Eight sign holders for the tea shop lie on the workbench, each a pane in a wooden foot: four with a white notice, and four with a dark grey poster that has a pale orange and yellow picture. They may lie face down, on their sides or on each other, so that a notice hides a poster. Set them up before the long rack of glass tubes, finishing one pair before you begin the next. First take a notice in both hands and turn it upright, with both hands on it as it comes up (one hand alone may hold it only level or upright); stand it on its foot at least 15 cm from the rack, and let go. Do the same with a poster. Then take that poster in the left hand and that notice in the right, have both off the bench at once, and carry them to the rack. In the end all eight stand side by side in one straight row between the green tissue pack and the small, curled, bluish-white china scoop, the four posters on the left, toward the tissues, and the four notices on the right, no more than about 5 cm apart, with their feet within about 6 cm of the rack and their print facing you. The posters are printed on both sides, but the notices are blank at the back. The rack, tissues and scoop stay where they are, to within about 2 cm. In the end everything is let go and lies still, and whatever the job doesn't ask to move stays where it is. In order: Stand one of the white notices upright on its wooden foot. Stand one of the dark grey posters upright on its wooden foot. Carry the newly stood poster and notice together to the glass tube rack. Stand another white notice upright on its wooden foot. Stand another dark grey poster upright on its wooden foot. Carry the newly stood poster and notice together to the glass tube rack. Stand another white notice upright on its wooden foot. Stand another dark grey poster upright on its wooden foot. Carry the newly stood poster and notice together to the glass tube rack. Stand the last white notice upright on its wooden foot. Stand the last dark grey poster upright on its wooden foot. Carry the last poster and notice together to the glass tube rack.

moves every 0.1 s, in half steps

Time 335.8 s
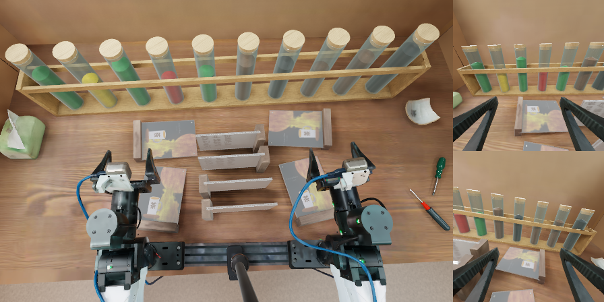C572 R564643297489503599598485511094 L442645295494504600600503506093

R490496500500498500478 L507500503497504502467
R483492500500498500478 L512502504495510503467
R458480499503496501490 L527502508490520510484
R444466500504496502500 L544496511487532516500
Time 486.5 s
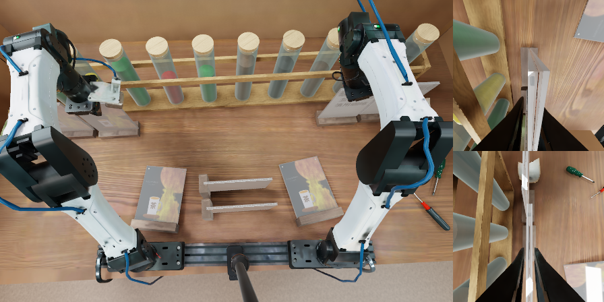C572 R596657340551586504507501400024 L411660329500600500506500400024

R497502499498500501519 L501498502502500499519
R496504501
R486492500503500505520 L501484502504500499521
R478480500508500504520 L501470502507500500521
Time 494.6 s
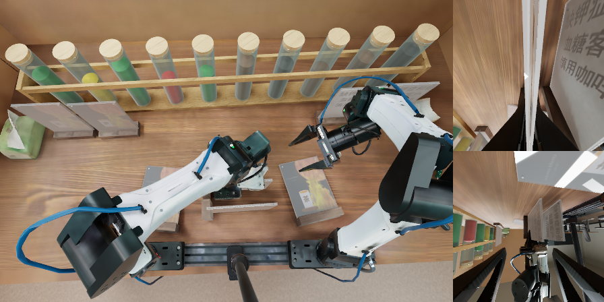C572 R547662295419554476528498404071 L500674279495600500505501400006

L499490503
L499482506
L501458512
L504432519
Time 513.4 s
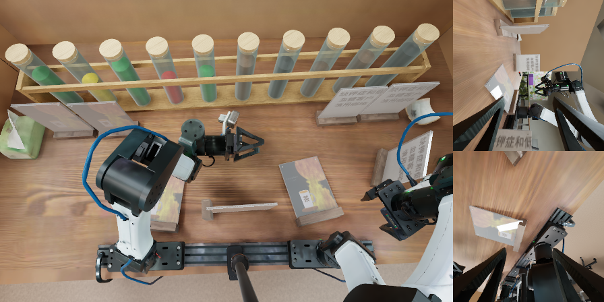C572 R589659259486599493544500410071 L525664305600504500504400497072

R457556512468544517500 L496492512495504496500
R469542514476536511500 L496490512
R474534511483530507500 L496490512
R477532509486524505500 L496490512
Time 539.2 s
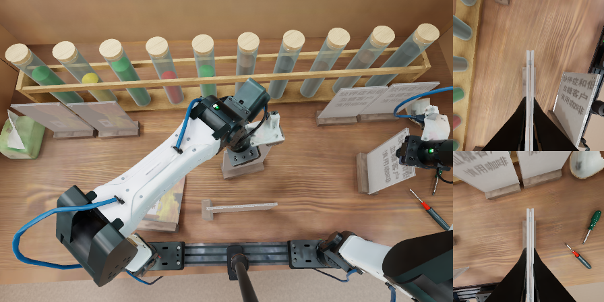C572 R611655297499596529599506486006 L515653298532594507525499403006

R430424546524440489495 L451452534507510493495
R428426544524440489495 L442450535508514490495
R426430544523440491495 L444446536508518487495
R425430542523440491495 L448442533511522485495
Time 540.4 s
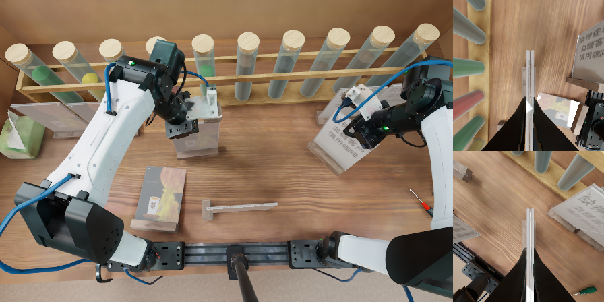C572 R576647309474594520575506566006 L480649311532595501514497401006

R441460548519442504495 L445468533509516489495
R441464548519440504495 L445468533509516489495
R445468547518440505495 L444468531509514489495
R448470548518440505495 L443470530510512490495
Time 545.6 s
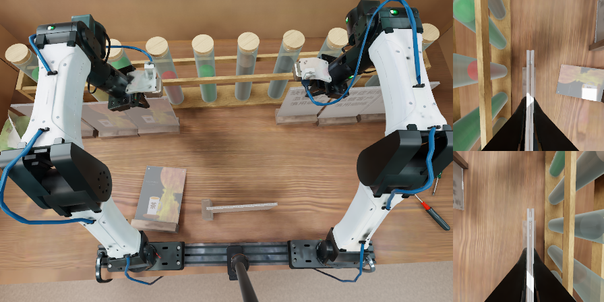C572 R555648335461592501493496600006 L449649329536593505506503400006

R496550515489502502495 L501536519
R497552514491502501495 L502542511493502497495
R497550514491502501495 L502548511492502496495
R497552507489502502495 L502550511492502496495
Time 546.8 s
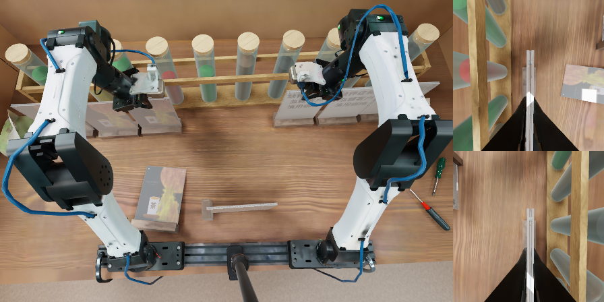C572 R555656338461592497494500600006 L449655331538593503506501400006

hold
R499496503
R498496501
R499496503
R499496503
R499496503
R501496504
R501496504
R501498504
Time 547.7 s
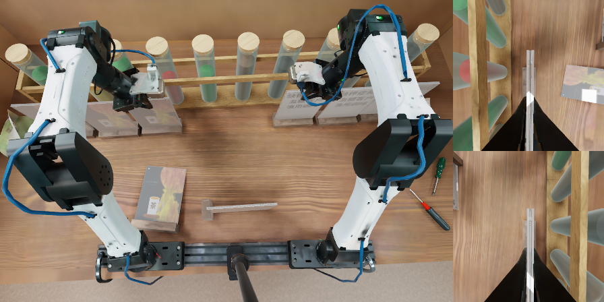C572 R555656338460592497494500600006 L449655331538592503506501400006

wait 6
R500504500 L498504501
R500508500497500499495 L498510501
R501512497 L500512500497500499495
R500514500496500501495 L499516496494500499495
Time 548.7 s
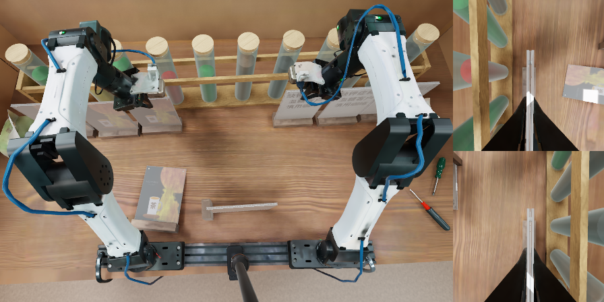C572 R555657338460592497494501600006 L449656332538592504506502400006

R501510497 L499512496
R501506497 L501510494
R501504497497500499529 L501508494496500501529
R501502497498500501529 L501506494497500499529
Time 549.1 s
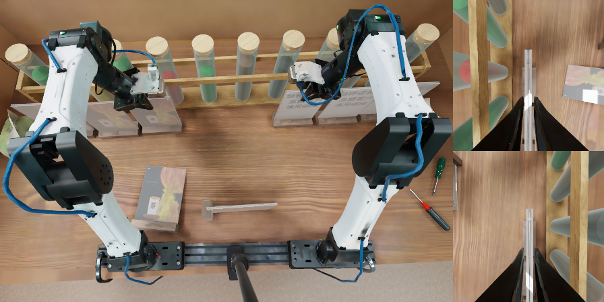C572 R555657338460592497494500600024 L449656332538592503506501400024

R502504499499500498518 L498506494496500501519
R502508496 L498506494
R509496496501500497520 L491494494501500502521
R515484497506500498520 L485482496507500503521
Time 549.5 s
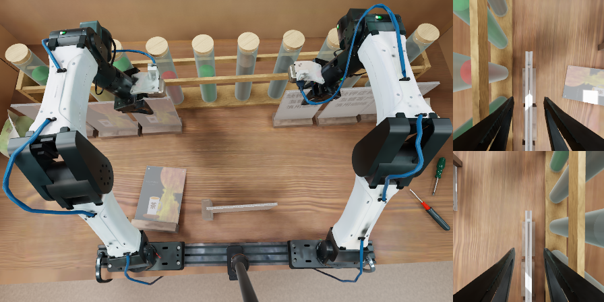C572 R555657339459591497494500600048 L449656332539592504506501400049

R530448498516500499510 L472448495517500503516
R545414498526500499500 L459412494528502505507
R534402475522510497519 L476402475526502506500
R519406446513520494519 L501408456518504509500
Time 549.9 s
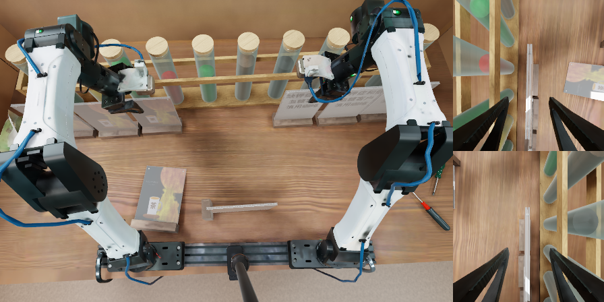C572 R557647338459591506495491599067 L444647331538592513508511401060

R501428427500526493509 L518430444510506508500
R497456422487532492500 L535464435501506509500
R492476421479536490500 L548492426496504508500
R493486422476536490500 L550502427494502509500
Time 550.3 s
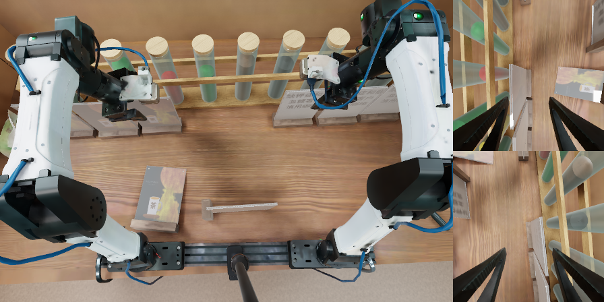C572 R555638328460591509507493599071 L451641321538591513504512401060

R496492427476536490500 L546502430496500512500
R498498433474538491500 L545504431497498514500
R500506440474536491500 L541508433496498515500
R499512445473534489500 L541510433496496515500
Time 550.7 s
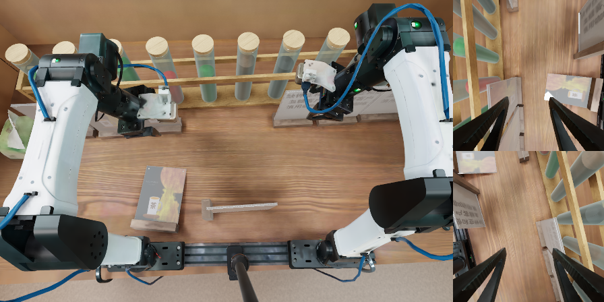C572 R552637321463593505521503598071 L461641311536593511501511401060

R500516447472534490500 L541514433497494517500
R502516450473532489500 L539514437497494517500
R502518450473532489500 L536512436495492518500
R500520451473532489500 L536514436496492519500
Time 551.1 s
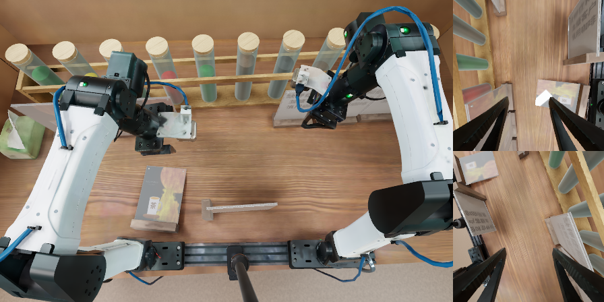C572 R550639316464593498534515593071 L471643301533594508499509400060

R502522453473532489500 L536516439496492519500
R503524454473532489500 L536514439497490521500
R503524454472532490500 L534516440499488523500
R503524454473530489500 L532516444499488523500
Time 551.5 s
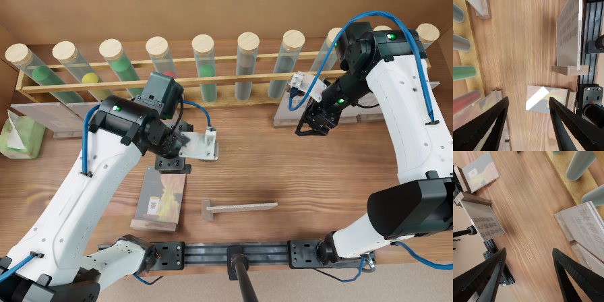C572 R548643311465593491546526585071 L480645290526596505497506400060

R501524456473530489500 L530516445500486524500
R499526457472530490500 L533516446498484526500
R501524458473528489500 L530516448500484524500
R499528460472528490500 L530516448501484526500
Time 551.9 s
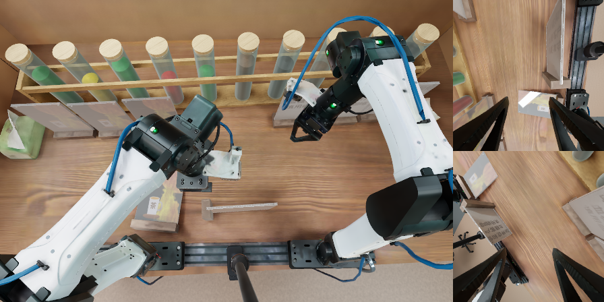C572 R547646307466593484557534575071 L490647280519598503497504400060

R498530458470528492500 L529518446500484529500
R496530459471528493500 L527520450499484530500
R494532460468528493500 L529520454499482530500
R496532462471526493500 L532514461504482527500
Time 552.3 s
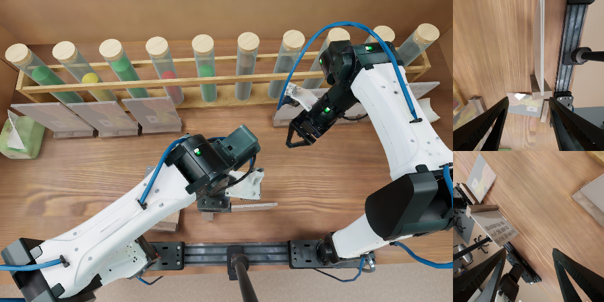C572 R545649304465591478566541563071 L498650269507600498498498400060

R495532465471524493500 L535506469507484522500
R497530468475520493500 L524502481509486516500
R498530472477520494500 L512510492509488513500
R498532472477518494500 L503516498509492513500
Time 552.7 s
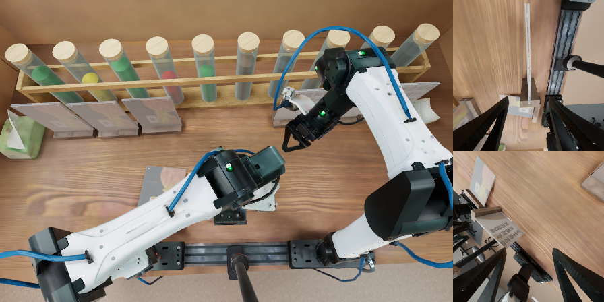C572 R544651301463589473572546552071 L503652263501600496503496400060

R501532473477516494500 L500520500510494510500
R500530476478514493500 L498520501508496512500
R501528477481512494500 L497522502508496512500
R501526477484510494500 L494524502508498512500
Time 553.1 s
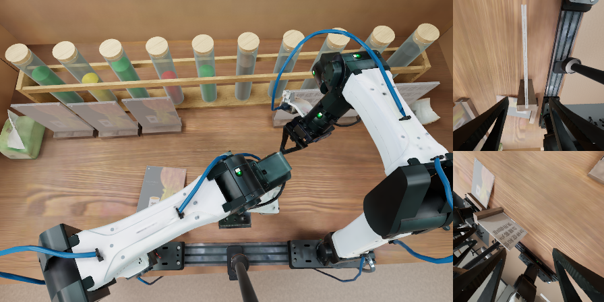C572 R543653299462587469575549544071 L505654262500600496505496400060

R501526477484510494500 L491524504510498510500
R501526477484510494500 L487524506510500510500
R501524477484510494500 L487524509508500509500
R503522479485508493500 L487518509508500509500
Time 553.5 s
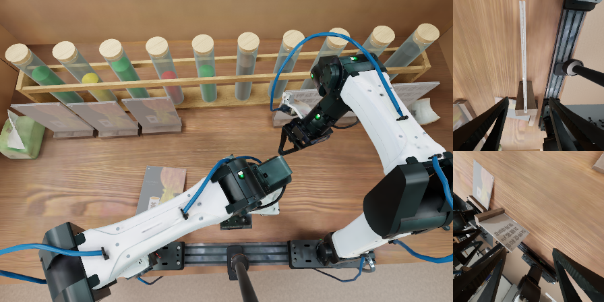C572 R542654298461586468577550540071 L505657262499600496505496400060

R505520482488504493500 L486512507508500509500
R506520484489502495500 L487510509508500509500
R508520483489502495500 L487510509508500509500
R508518483491502494500 L487508509508500509500
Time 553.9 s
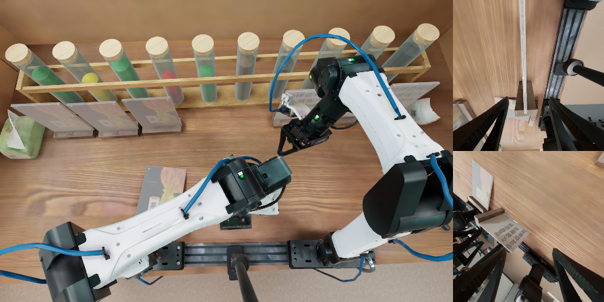C572 R542655297461586466578550538071 L505657262499600496506496400060

R507514488494502495500 L487508509508500509500
R505508494 L490506507507500507500
R505504497 L493504505506500505500
R506504498 L495504503
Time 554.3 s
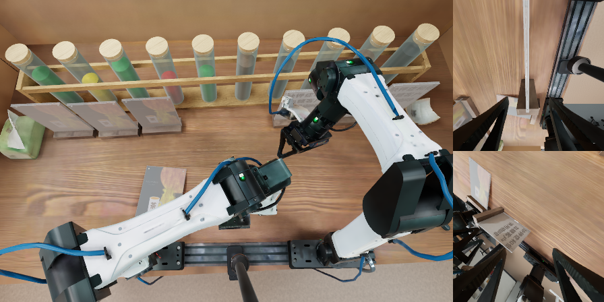C572 R542657296462585465579550536071 L504658263496600499505500400060

R504502499 L498502501
hold
hold
hold
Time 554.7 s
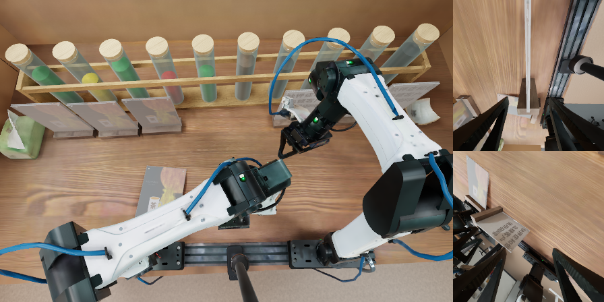C572 R543657296463586465579549536071 L503658263495600500506500400060

hold
R499500498497504499500 L503504501
R499500496494508499500 L501508502
R498500489486520497500 L500528500
R495500486479530495500 L500544500499500498500
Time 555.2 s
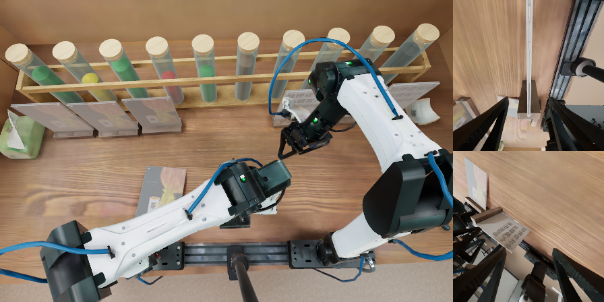C572 R543657295463585464582549531071 L504661263496600501506501400060

R494500485475538495500 L497558499499500498500
R493498483472542495500 L494562499
R491496484473540496500 L494552499499500498500
R491494484475538495500 L494542499
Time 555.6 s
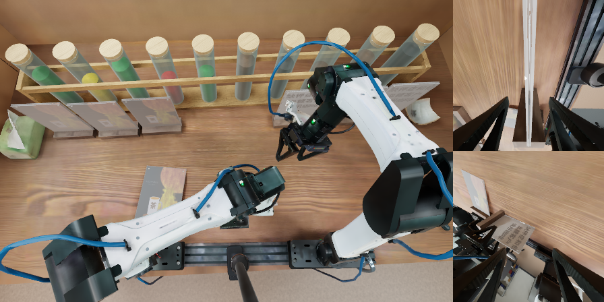C572 R542658293460583460588547511071 L504671263498600502506502400060

R493494486476538497500 L496526501
R494492487476536497500 L496516501
R495492489476536497500 L496508501
R496490491478536496500
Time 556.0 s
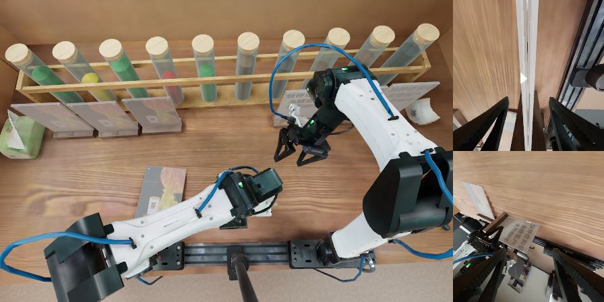C572 R541658291458580458590544493071 L504674263498600502506502400060

R496492491476538497500
R497492492476538497500
R497492492476538497500 L499500503499500498460
R498490494476536497500 L498500501499500498460
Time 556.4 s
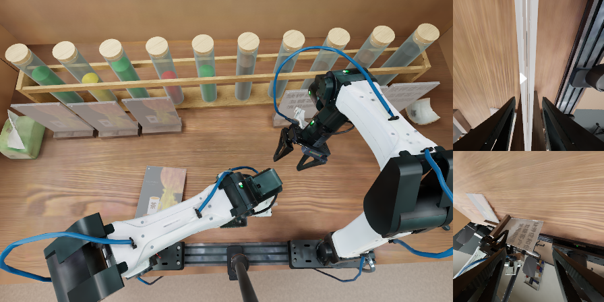C572 R540659290454577456589538474071 L504674263498600502506502400031

R498490494476536497500 L498500501500500500461
R497492495476536497500 L498498501500500500479
R497492495473536496500
R498492497473536496500 L501498502500500500495
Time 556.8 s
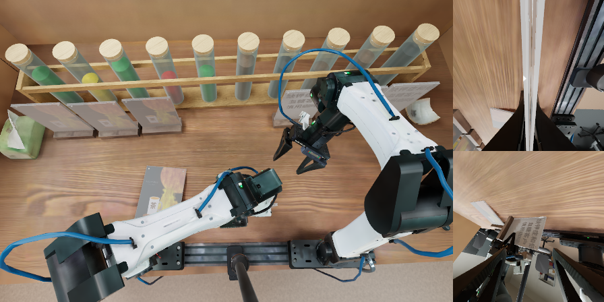C572 R540658289450574456585532457071 L504674263498600502506502400006

R498492497473536496500 L501498502500500500495
R498494497473536496500
R498494497473536496500 L501494502
R497494499472536498500 L501492502
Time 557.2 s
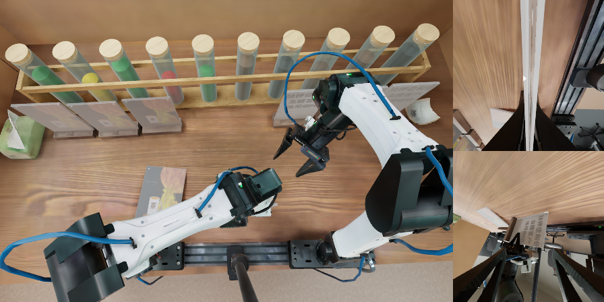C572 R539658288446571455578523442071 L504674263498600502506502400006

R497494499472536498500 L502476506
R497494499472534498500 L504462509
R499494498474532498500 L509446513502498496495
R498494501477528499500 L518440519504494492495
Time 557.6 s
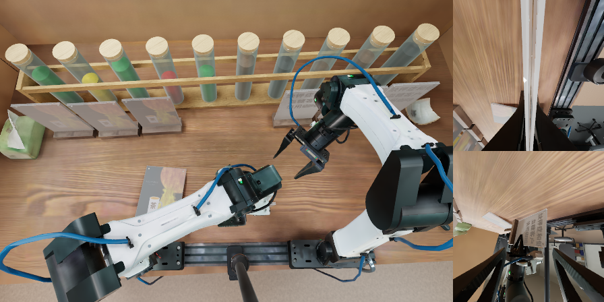C572 R539658288442568455570513430071 L502671264495600500506500400006

R498494501481524501500 L520442518504492492495
R498494501484520501500 L517448515504492492495
R500494500487516502500 L515460511504494492495
R500494500486518500500 L518468512504480495495
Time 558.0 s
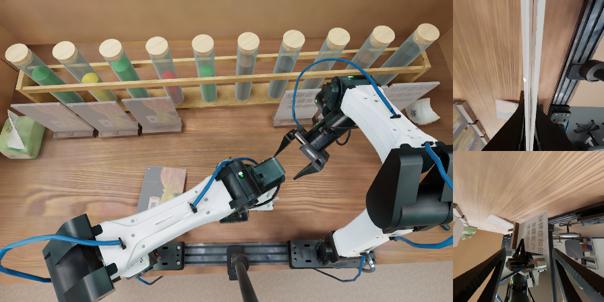C572 R539658288440566455565508424071 L503666265496600500508501400006

R500494500481522501500 L519472514502468496495
R500494500483522500500 L522476514502466496495
R497498499483520500500 L521480512501458497495
R493500497484518501500 L518480509501450497495
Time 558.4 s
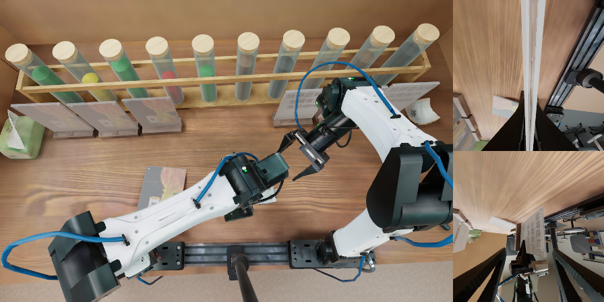C572 R538658287438564455559501420071 L505664267495600500523501403006

R492502496489514502500 L518480509501444497495
R492504498494512502500 L517480508501442497495
R494500502497508502500 L515484504501452497495
R495494503498508504500 L515484504501462497495
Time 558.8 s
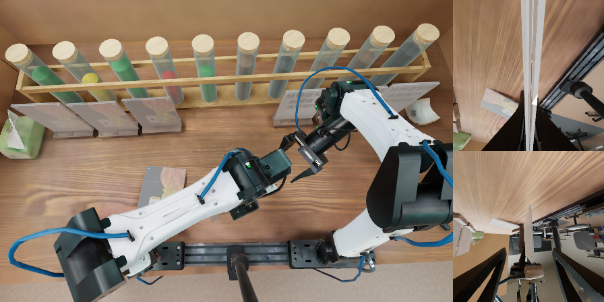C572 R538660287436563455556498417071 L505664268494600499545502411006

R497492502499506503500 L514484503499474496495
R497494502499506503500 L514484503499482496495
R498494504 L513486501499488496495
R498492504 L512486499499492496495
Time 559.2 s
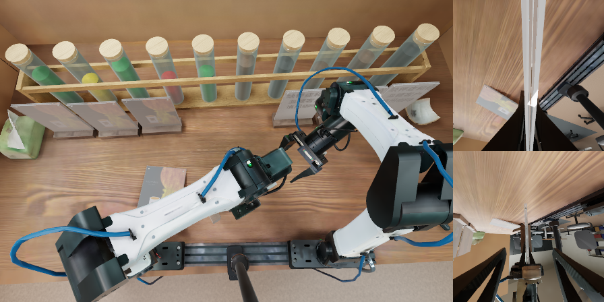C572 R538660287436562455555497417071 L506663268493600499551502414006

R498494504 L512486499499494496495
R499494503 L512486499501494494495
R498496501 L512488499501496494495
L507492500
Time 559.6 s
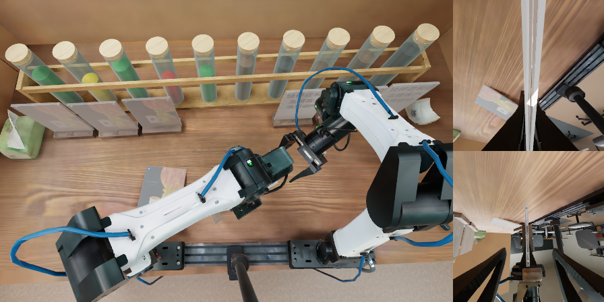C572 R537659287435561456554498416071 L507662268495600499553502415006

L506494498
L503496498
hold
hold
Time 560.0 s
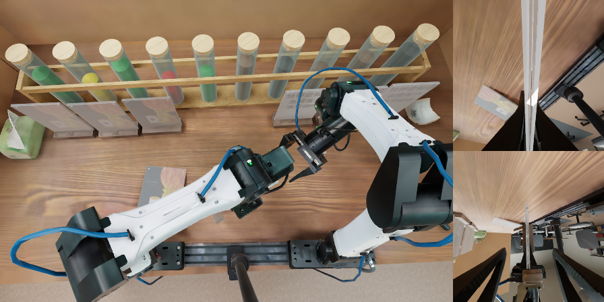C572 R537659287434561456554498416071 L507662268496600499554501416006

hold
hold
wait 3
R499502498
R491508494
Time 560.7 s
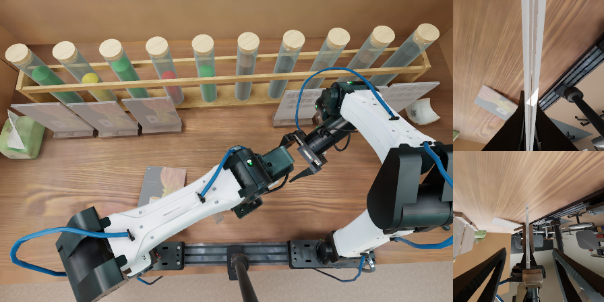C572 R537659287434562457554499416071 L507662268496600499554501416006

R484514491
R470524484499502503500
R462528480
R466518479
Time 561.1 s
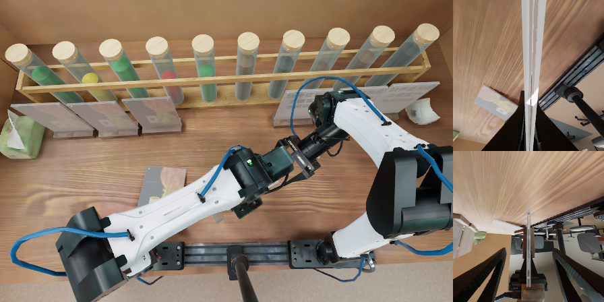C572 R533664285434562458554501416071 L507662268496600499554501416006

R470512484
R472512488
R474512486498502501500
R477510487
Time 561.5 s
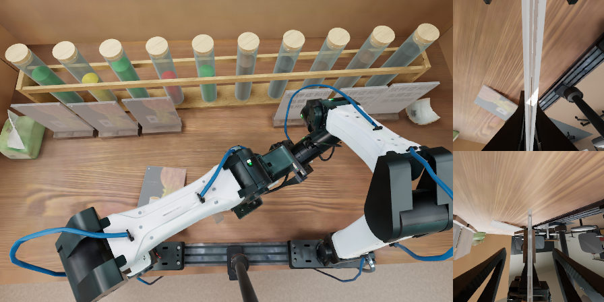C572 R530667283433562459553501415071 L507662268496600499554501416006

R483504490
R484504491
R484508491
R483508490
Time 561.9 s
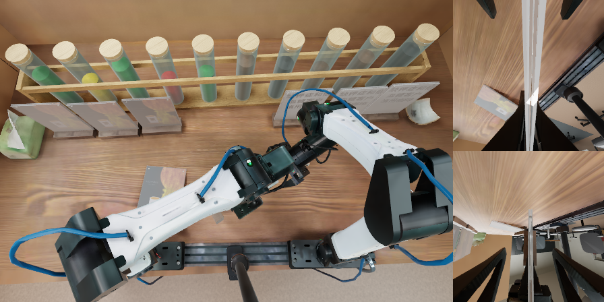C572 R528668282433562459553501415071 L507662268496600499554501416006

R486506490
R487504492
R488502493
R491502494
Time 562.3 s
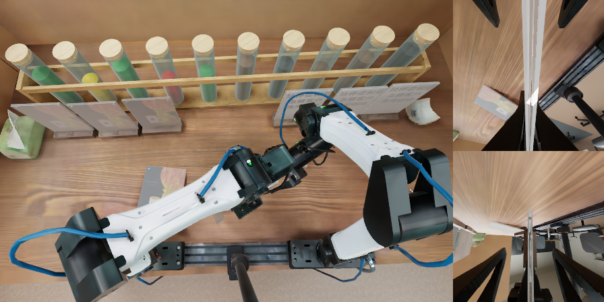C572 R527669281433562459552500415071 L507662268496600499554501416006

R492500496
R493500497499500503460
R493500497499498503460
R495498496499498503460
